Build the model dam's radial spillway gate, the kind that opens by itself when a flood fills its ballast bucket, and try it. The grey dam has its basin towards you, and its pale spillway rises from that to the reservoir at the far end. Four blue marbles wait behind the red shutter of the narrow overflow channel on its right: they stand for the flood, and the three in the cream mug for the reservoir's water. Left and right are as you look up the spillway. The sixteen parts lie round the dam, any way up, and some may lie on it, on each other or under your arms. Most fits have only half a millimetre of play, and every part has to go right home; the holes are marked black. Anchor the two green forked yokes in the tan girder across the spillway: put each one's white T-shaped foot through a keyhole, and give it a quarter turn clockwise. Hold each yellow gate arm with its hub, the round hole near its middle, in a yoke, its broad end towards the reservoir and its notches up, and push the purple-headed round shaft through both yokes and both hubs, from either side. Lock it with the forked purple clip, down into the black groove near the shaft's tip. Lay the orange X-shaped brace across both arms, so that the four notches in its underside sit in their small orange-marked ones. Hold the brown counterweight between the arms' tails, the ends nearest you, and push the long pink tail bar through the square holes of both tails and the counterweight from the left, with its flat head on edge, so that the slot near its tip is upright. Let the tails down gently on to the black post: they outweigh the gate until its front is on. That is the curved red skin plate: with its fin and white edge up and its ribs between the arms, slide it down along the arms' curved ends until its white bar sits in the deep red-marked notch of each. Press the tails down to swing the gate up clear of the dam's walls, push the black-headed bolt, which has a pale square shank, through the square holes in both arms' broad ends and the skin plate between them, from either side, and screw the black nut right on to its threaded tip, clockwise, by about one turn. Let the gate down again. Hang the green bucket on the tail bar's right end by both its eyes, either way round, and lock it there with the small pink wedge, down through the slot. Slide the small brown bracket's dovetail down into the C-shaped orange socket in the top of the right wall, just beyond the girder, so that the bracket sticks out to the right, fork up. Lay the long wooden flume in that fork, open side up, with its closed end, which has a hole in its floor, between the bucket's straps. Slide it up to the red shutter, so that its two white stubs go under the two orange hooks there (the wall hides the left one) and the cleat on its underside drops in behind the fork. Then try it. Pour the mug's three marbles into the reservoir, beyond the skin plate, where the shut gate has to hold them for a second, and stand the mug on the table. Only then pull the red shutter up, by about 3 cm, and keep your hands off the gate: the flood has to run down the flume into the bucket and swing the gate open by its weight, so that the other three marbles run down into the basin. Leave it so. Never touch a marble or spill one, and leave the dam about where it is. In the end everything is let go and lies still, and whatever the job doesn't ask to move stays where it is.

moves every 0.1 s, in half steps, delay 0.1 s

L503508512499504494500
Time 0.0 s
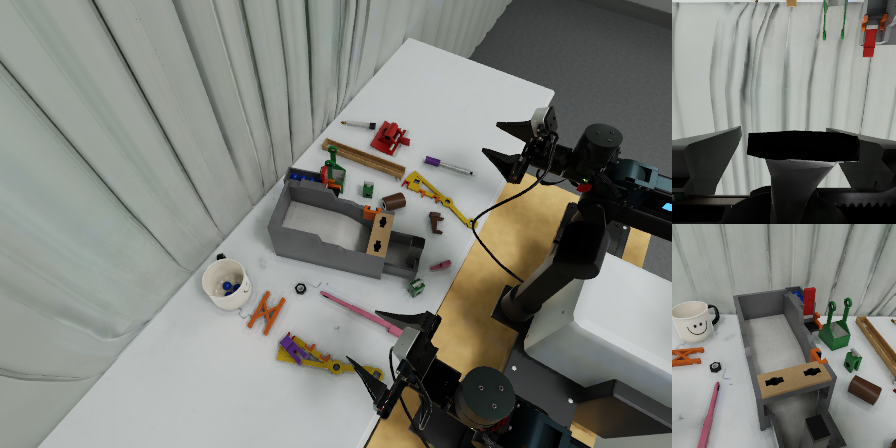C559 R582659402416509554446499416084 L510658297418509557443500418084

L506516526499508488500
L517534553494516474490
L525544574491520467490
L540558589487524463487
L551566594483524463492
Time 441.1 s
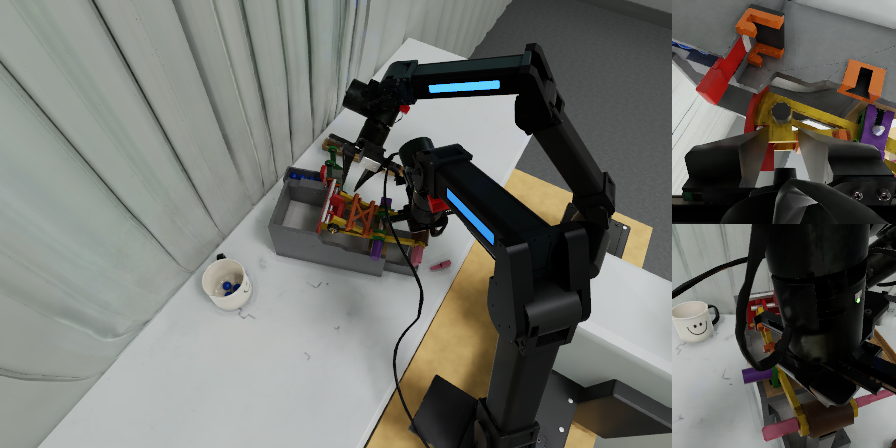C559 R507679384457564436590538478028 L545684360511598517403514482000

R504500520510500501500
R497502516510500501500 L498494500
R495504516510502503500 L498488500500500498500
R497508514510502501500 L498484500
R497508516510502501500 L498480498
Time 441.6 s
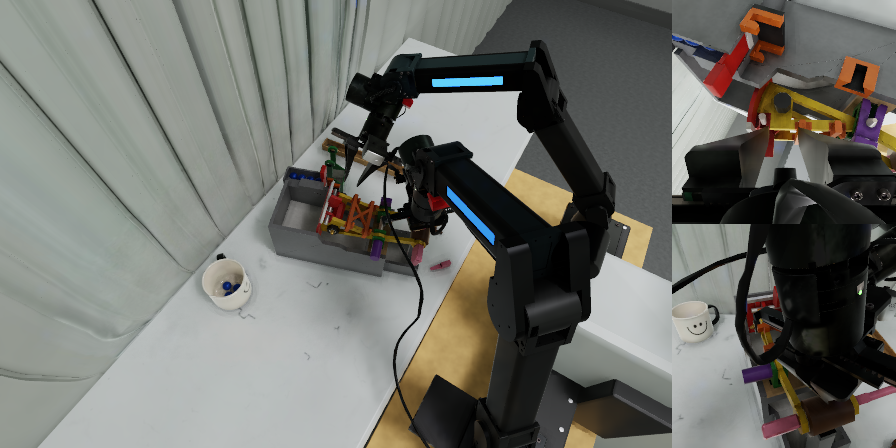C559 R508678386457564436590538478028 L545682360511598517402514483000

R495504516510502501500 L498480498
R495504516510502501500 L498480498
R497504516510502501500 L496478498
R497506516510502501500 L496480498
R497506516510502501500 L498486496
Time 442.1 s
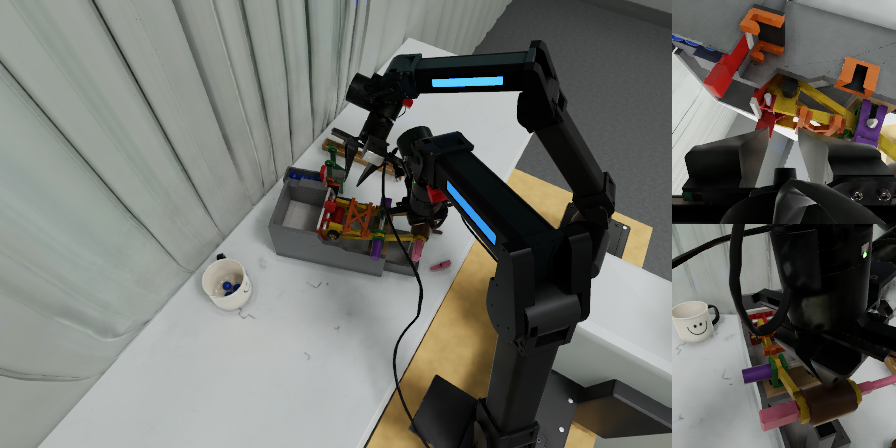C559 R508677386457564436590538478028 L544677361510598517402513482000

R497506516510502501500 L500490496
R497506516510502501500 L500488496
R497506516510502501500 L498486496
R497506514508502501500 L498488496
R499504510506500501500 L498490498
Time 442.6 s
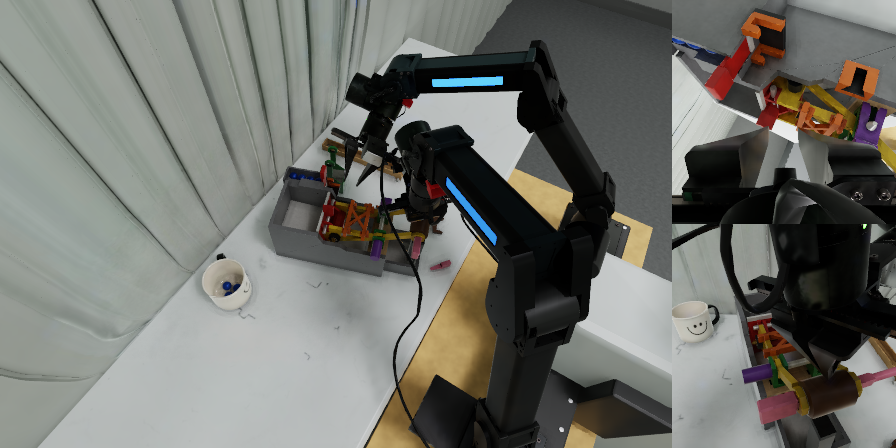C559 R507678386457565437590539478028 L543674360510598517402513482000

R501502506 L500494500
R501502506
R501502506
R501502506
R498502504
R498500504
R500500504
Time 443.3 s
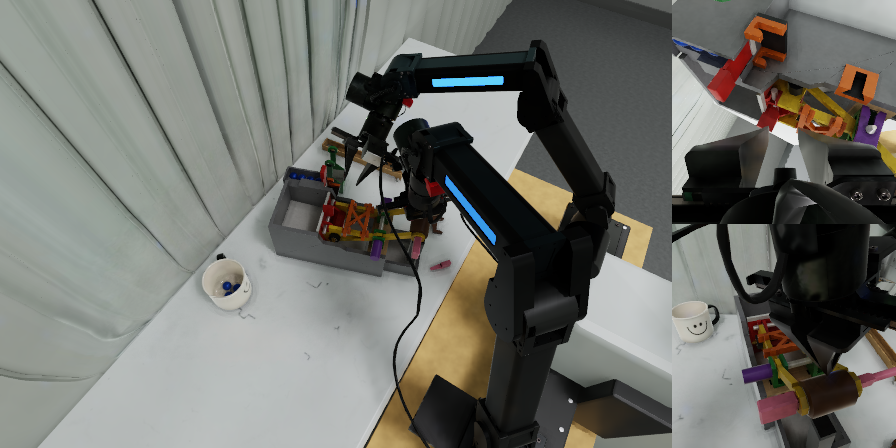C559 R507678387457565438590539479028 L542674360511598516403514482000

R500502504
R498502504
R500502504
R500502504
R500502504
R500502504
R500502504
R500502504
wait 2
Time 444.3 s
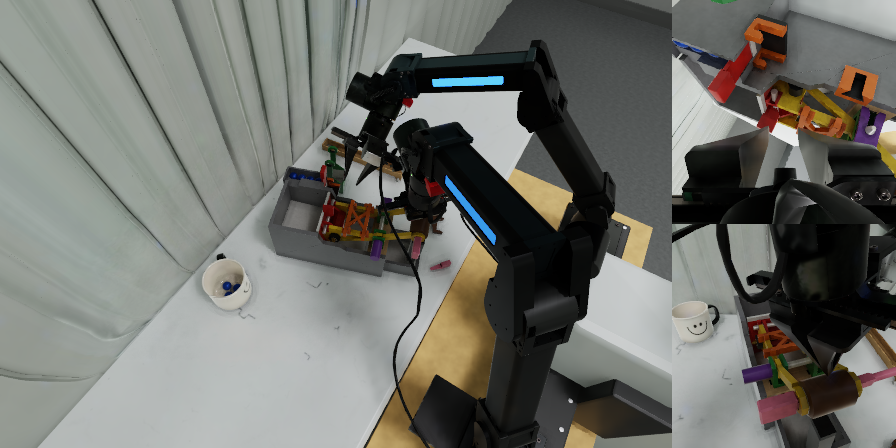C559 R507678387457566438590539479028 L543673360511598516403514482000

hold
R500502504500504496500 L498490500
R502504504497508492500 L498480500
R511512509490522479500 L475464488504492502514
R521520512483534465500 L454454476508486503506
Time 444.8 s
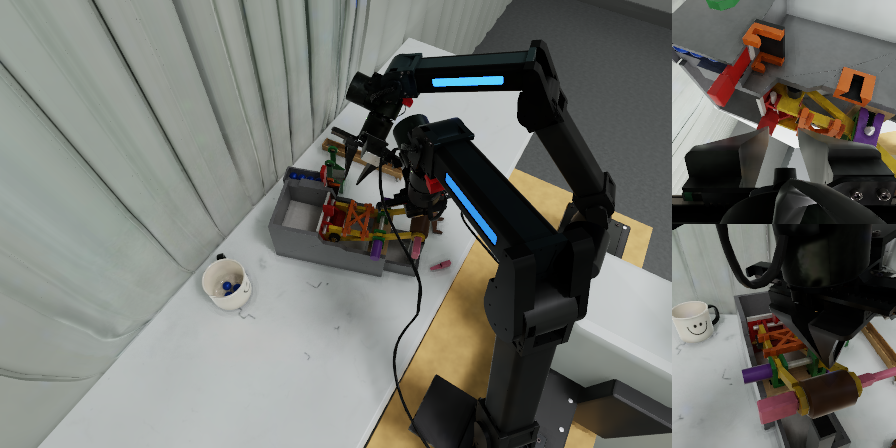C559 R508679388457567439590536476028 L542671361511598517403514482002

R528528518478548452500 L418448455517472509500
R532532519475558444500 L396450439521464514500
R536532519475564442500 L383458424524458518510
R536532519475564442500 L384460416526456522510
R536530519477566444500 L393464403526454524511
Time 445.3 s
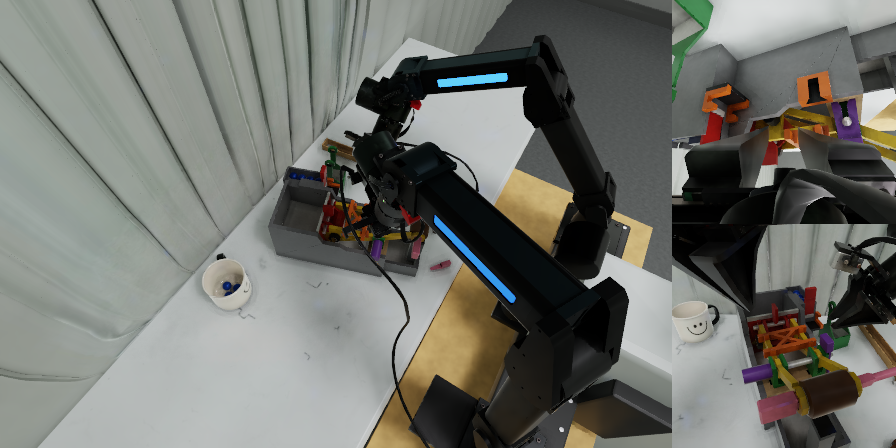C559 R516686392462574444578494438028 L520660346496594533409510459009

R540532516477568444500 L398464397524452526507
R540530516477568446500 L407468388525450528509
R538528517479568446500 L417472379523450530507
R540528516481570447500 L430474370521448534510
R543528512481570447500 L440476367521448536507
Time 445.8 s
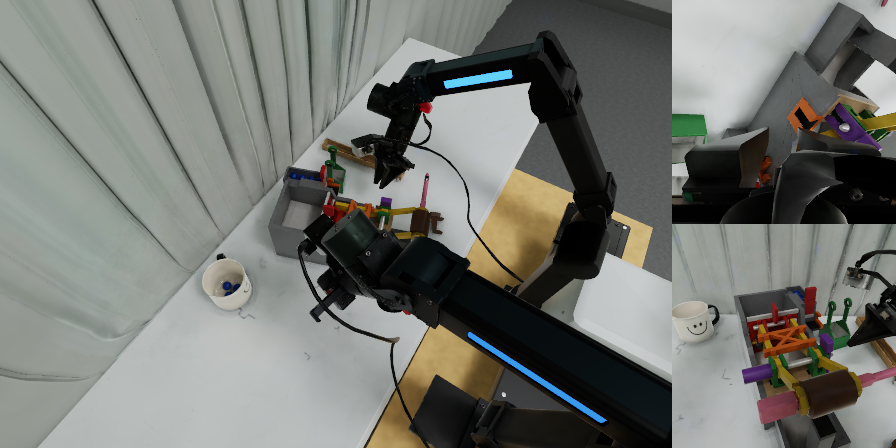C559 R525693395468580449532459415028 L500654321466585541428505431023

R543526514483572449500 L453480360520446538510
R543526514485572449500 L463484357518444541507
R543526514487574449500 L475490364514446539510
R545526512487574451500 L486492371512450539507
R547524512489574451504 L493492406509462531505
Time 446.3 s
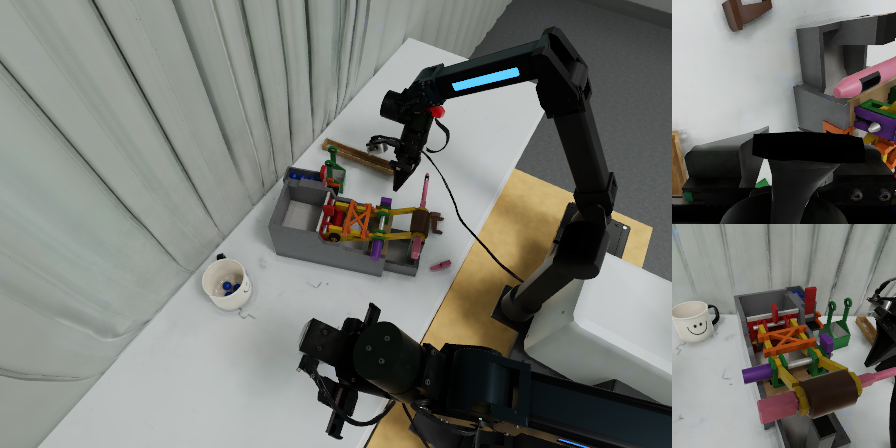C559 R538700397478586454457450425028 L491652283426562525468500405041

R547524512492574453500 L497490440506474524500
R549524510494576452500 L495490472503488514500
R549524510496576452500 L497492490503494508500
R556522495495570450500 L498494498
R562522480493566450500 L498494500
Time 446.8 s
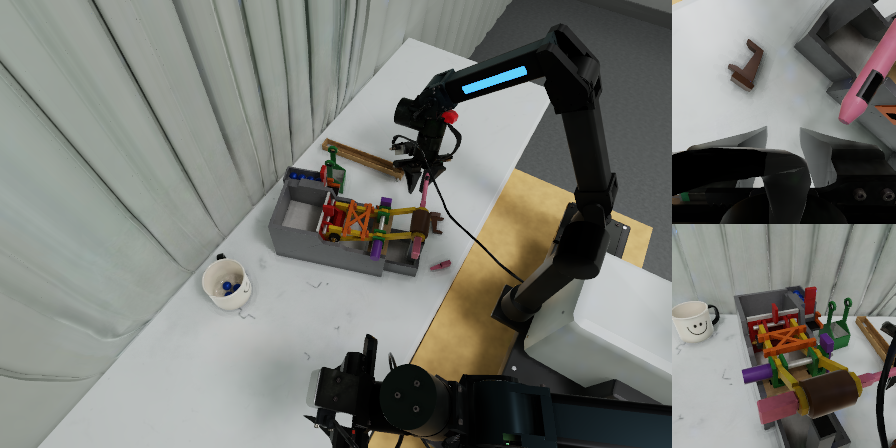C559 R551705398488590459409473468032 L491652273416553515482500402044

R561516460494558454500 L498494498
R553512447496550460500 L498494498
R532506457502536476500 L498494498
R516504474505526488500 L498494498
R503502494506516495500 L498494500
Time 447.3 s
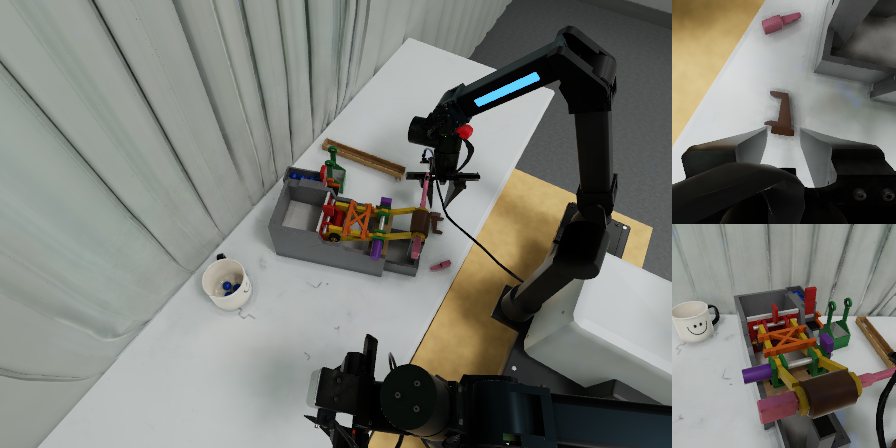C559 R562708388498591458400501506032 L491652273416553515483500402044

R502502500506508495500 L498494500
L498494498
R502502504 L498494498
R502502504 L498494498
R504502504 L498494498
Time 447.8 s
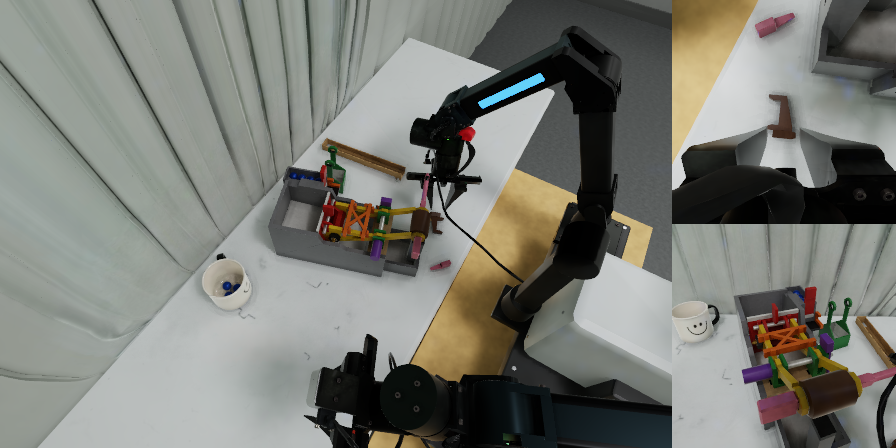C559 R562708388497591459401502511032 L491652273416553515483500402044

R504502504 L498494498
R502502504 L498494498
R502502504 L498494500
R504502502 L498494500
R504502502 L498494498
R502502504 L498494498
R502502504 L498494498
R502502504 L498494498
R502502504 L498494498
R502502502 L498494498
R502502504 L498494500
R502502504 L498496500
R504502504 L498496498
R502502504 L500496498
R502502504
R504502504
R502502504
R502502504
R502502504
R502502504
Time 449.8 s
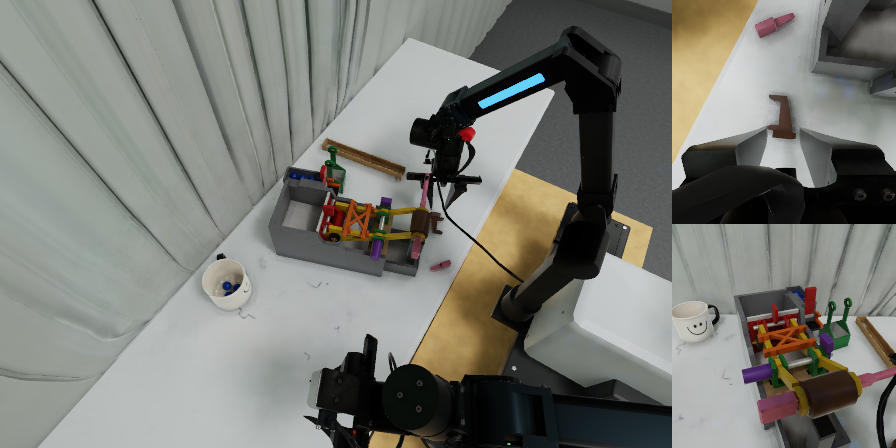C559 R562708388497591459401502511032 L491651272415551514483500401044

R504502504
hold
hold
hold
R500508496
R499518492500500500500
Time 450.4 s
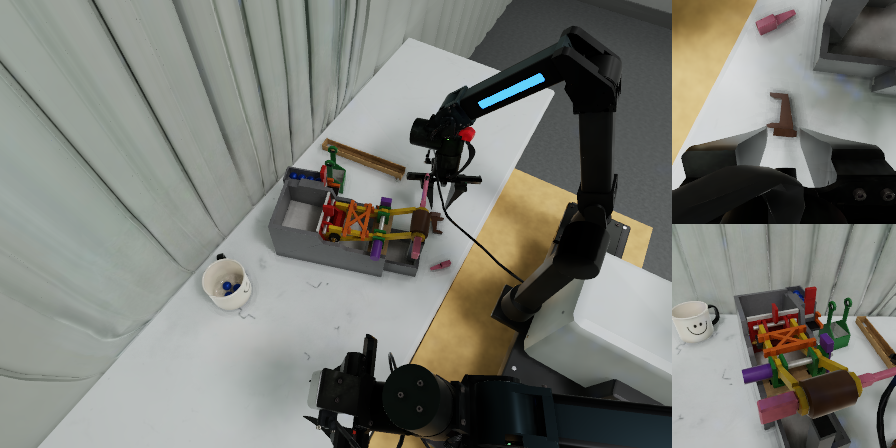C559 R563708388498592460401502511032 L491651272415551514484500401044

R499528488
R499534486
R497530486498498502500
R495520490
R497516492
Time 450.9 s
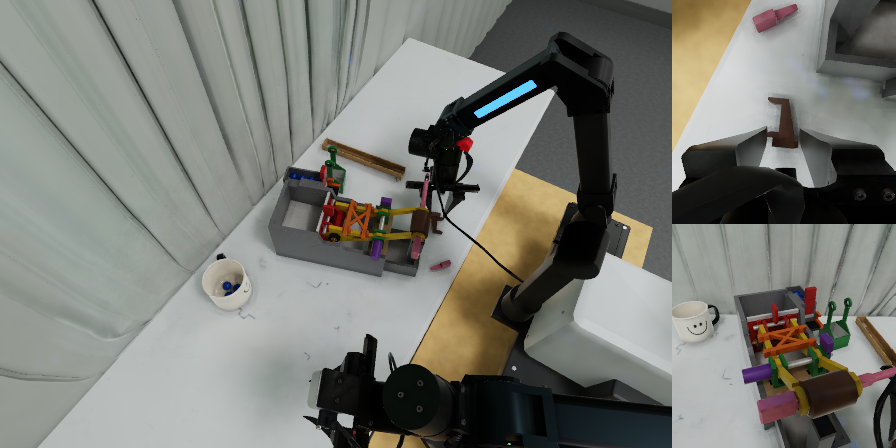C559 R562714386498592461401502511032 L491651272415551514484500401044

R499516490
R501518490
R499518490
R499512494
R499510494
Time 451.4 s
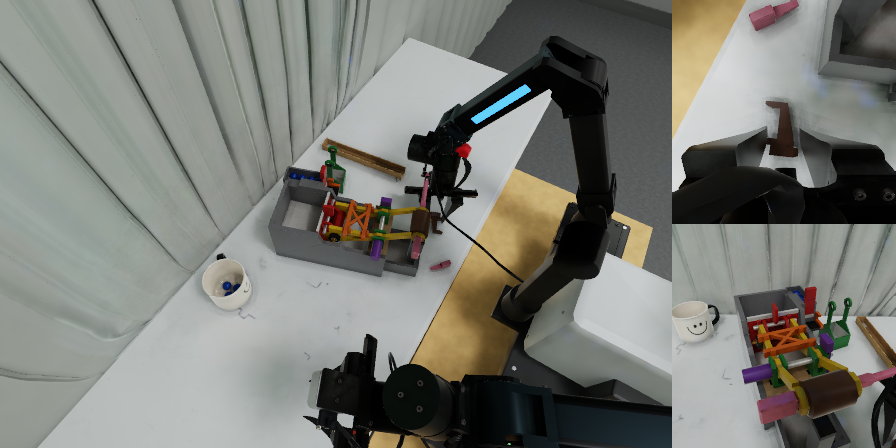C559 R562717384497592461401502510032 L491651272415551514484500401044

R501512492
R501510492
R499506494
R500504496498502500468
R502502496498502500468
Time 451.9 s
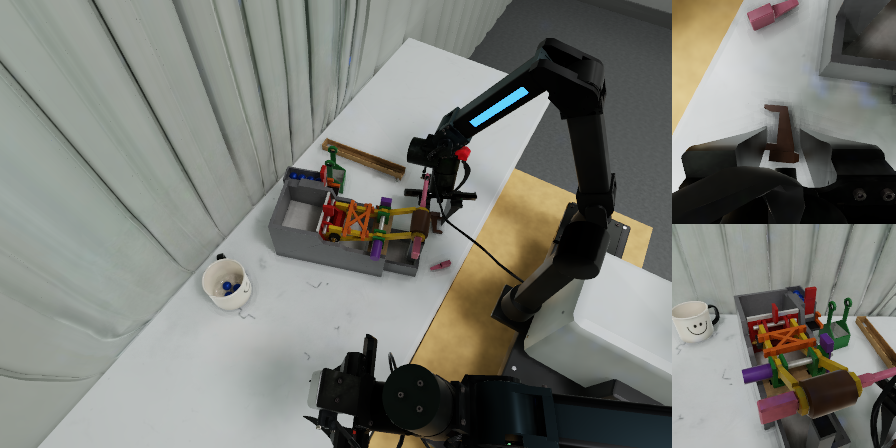C559 R562719384497592461401501510032 L491651272415551514484500401044

R502502498498500500484
R502502498500500498487
R502502498500500498487
R502502498498500498487
R502502498
R502502498
R502502498
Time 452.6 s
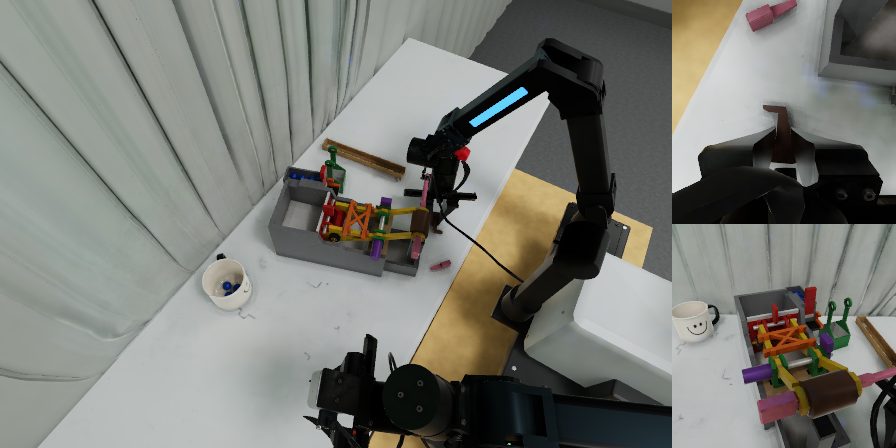C559 R562719384497592460401502511015 L491651272415551514484500401044

R504502498
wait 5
R502494498 L499502510500506496500
R502486498 L498504520499514492500
R504468504498502502490 L498506546499530486500
R503452508 L498506568498542480500
R501456528495510512490 L506510586500554474495
R500468542494516519490 L511510593501558472495
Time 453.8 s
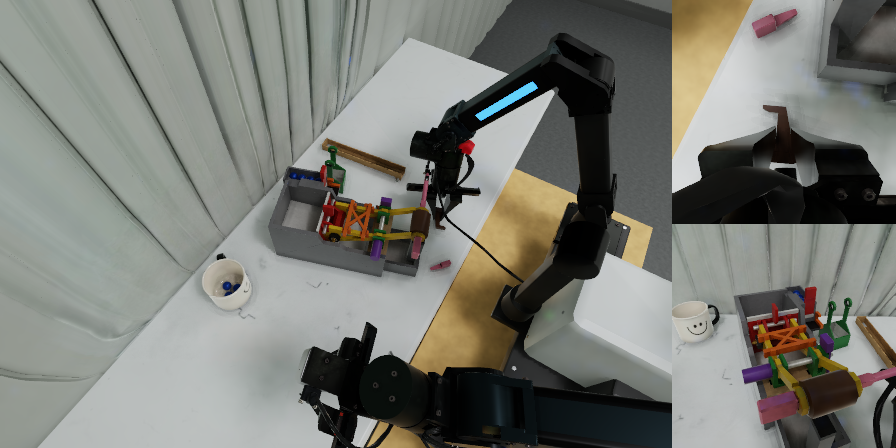C559 R563714385495591459401501513015 L490653281426560529466503406043

R467476561503520530490 L519508595507562471495
R430478569511518537490 L523506594509562471500
R390464566520516544490 L527502594514562473500
R367452564524516546490 L528500592518560472500
R360436555524516546490 L532494587522558472494
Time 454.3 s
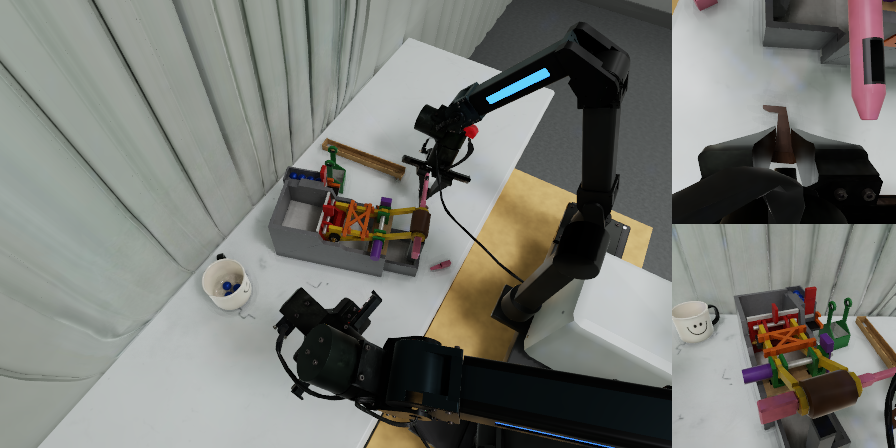C559 R554709397472589465405480526015 L492655301458570558432518429037

R362426549522516546490 L534490585526558472494
R369416542518516547490 L531486579528552473494
R371408542518514549490 L531484572528546475500
R377396535515514551490 L523484550522532482500
R382390529513512551490 L517486533519522486500
